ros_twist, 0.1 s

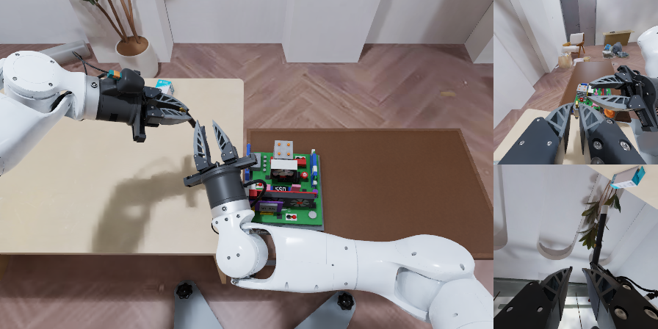R 476 165 287, 91 32 25, -23 92 -32, 24. L 506 219 298, 27 -83 -49, -96 -23 -13, 11. Camera 85 64 814, 51 3 -86, 5 -100 0

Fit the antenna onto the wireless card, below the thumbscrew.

right_twist: {linear: {x: 0.000, y: 0.000, z: 0.000}, angular: {x: 0.03, y: 0.00, z: 0.01}}
right_gripper: {position: 0.024}
left_twist: {linear: {x: 0.006, y: -0.042, z: 0.023}, angular: {x: -0.14, y: 0.08, z: 0.00}}
left_gripper: {position: 0.000}
